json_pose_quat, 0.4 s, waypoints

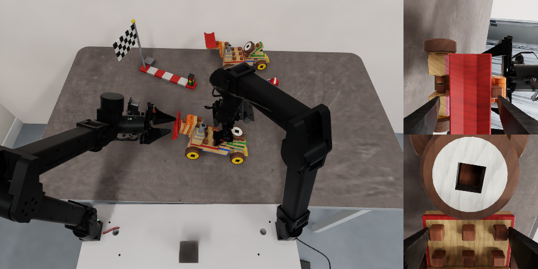R 286 -87 134, -16 24 -96, -99 2 17, 77. L 290 63 179, 22 -91 -34, 14 -31 94, 56. Camera -142 -32 836, 52 -1 -86, 0 -100 1
{"right": {"position": [0.286, -0.087, 0.134], "rotation": [0.027, -0.686, 0.713, 0.144], "gripper": 0.077}, "left": {"position": [0.290, 0.063, 0.179], "rotation": [0.573, 0.809, 0.124, 0.050], "gripper": 0.056}}

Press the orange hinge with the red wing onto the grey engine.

{"right": {"position": [0.282, -0.082, 0.134], "rotation": [0.016, -0.690, 0.714, 0.121], "gripper": 0.036}, "left": {"position": [0.299, 0.120, 0.179], "rotation": [0.504, 0.846, 0.109, 0.138]}}
